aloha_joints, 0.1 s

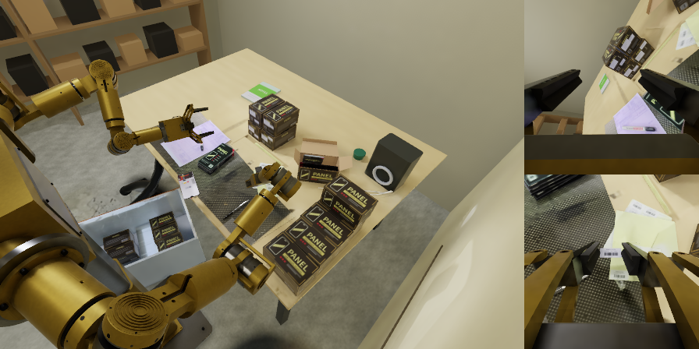R joints -47 85 97 -62 24 85 -53, 629 -99 60, 27 48 -83, 88 -48 1, 36. L joints -7 78 44 -112 -21 98 -78, 626 187 242, 95 3 -30, -24 -53 -82, 90. Camera 133 -643 983, 45 47 -76, 72 -69 0
[-0.114, 1.356, 0.766, -1.946, -0.361, 1.714, -1.369, 0.99, -0.817, 1.475, 1.701, -1.075, 0.427, 1.478, -0.928, 0.40]

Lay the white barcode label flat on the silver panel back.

[-0.118, 1.339, 0.773, -1.961, -0.344, 1.711, -1.371, 1.00, -0.861, 1.528, 1.498, -1.178, 0.425, 1.438, -0.744, 0.36]
